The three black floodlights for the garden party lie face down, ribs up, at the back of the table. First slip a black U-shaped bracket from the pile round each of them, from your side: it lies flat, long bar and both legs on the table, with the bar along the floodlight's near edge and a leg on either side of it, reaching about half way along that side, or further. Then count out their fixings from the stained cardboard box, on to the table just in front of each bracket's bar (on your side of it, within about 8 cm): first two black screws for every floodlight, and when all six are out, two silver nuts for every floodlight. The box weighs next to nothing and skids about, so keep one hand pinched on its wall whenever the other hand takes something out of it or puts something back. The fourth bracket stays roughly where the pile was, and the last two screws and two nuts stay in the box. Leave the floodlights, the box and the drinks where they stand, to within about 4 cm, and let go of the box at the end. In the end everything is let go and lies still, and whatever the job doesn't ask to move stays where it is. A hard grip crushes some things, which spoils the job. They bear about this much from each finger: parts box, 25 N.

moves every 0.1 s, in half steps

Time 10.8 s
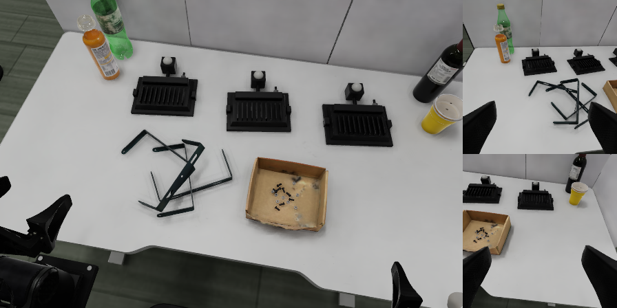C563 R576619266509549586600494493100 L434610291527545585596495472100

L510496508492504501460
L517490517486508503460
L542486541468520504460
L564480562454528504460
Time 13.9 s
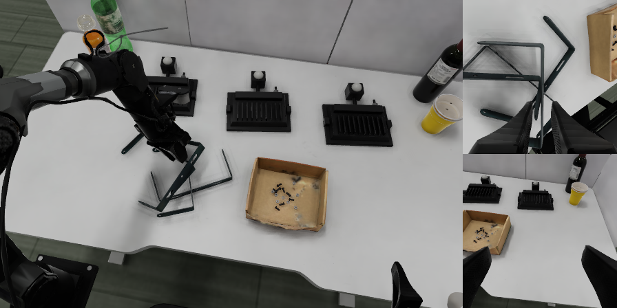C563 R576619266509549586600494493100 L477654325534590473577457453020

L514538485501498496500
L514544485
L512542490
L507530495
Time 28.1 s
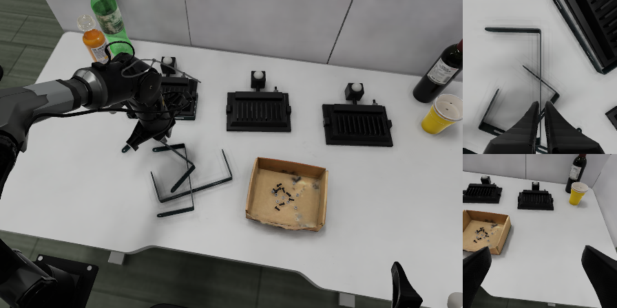C563 R576619266509549586600494493100 L466656340501599511564491577012

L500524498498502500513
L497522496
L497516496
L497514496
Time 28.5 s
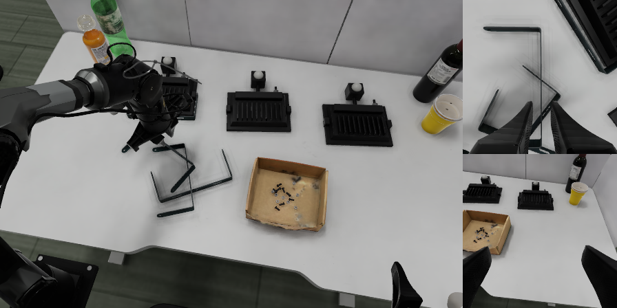C563 R576619266509549586600494493100 L466657340501599510564492576019

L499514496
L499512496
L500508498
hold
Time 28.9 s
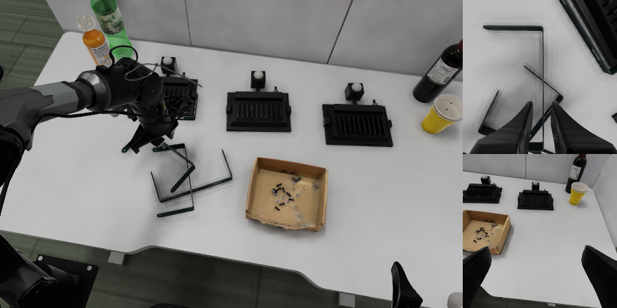C563 R576619266509549586600494493100 L466659339500600509564493576019

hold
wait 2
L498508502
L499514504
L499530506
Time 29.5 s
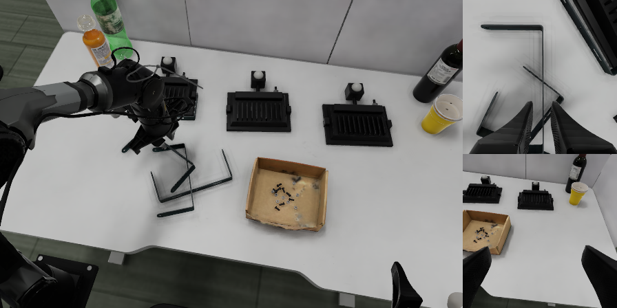C563 R576619266509549586600494493100 L466661340500600509564493576019

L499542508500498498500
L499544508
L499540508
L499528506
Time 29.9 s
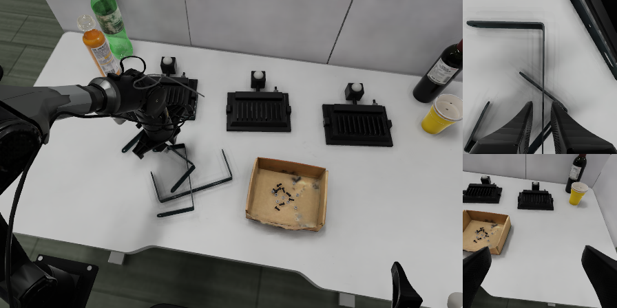C563 R576619266509549586600494493100 L466668340501600509563493577019

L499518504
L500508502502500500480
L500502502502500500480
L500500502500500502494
